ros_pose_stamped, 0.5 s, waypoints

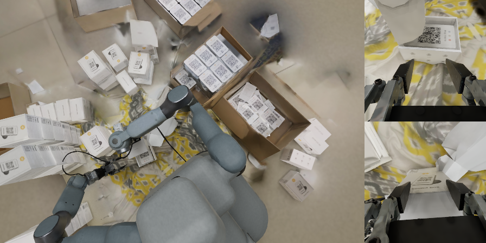R 369 106 241, 5 -1 -100, -28 -96 0, 60. L 312 257 151, -13 -75 -64, -98 18 0, 50. Camera 148 -107 1424, 10 -8 -99, -63 -78 0
right_pose: {position: {x: 0.3693, y: 0.1060, z: 0.2413}, orientation: {x: 0.990, y: -0.142, z: 0.023, w: 0.001}}
right_gripper: {position: 0.0604}
left_pose: {position: {x: 0.3123, y: 0.2574, z: 0.1513}, orientation: {x: 0.580, y: -0.696, z: 0.272, w: 0.323}}
left_gripper: {position: 0.0502}

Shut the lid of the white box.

right_pose: {position: {x: 0.3021, y: 0.1242, z: 0.2287}, orientation: {x: 0.991, y: -0.134, z: 0.023, w: 0.002}}
right_gripper: {position: 0.0602}
left_pose: {position: {x: 0.3124, y: 0.2571, z: 0.1515}, orientation: {x: 0.580, y: -0.696, z: 0.273, w: 0.323}}
left_gripper: {position: 0.0504}
